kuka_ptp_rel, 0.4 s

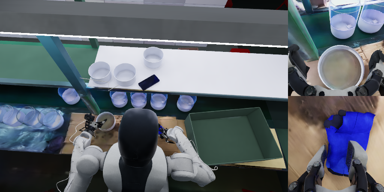R joints -90 -46 68 -117 -57 -26 61, 309 -169 30, 25 41 -88, 86 -50 1, 39. L joints 127 -70 -115 -125 58 -22 -11, 359 345 214, 94 -25 -25, -25 -97 1, 120. Camera -93 -46 1404, 49 3 -87, 7 -100 0

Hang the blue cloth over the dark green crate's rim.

R: PTP_REL {A1 -0.03, A2 -0.23, A3 0.05, A4 0.14, A5 -0.18, A6 -0.12, A7 0.01}
R: GRIP(38.6)
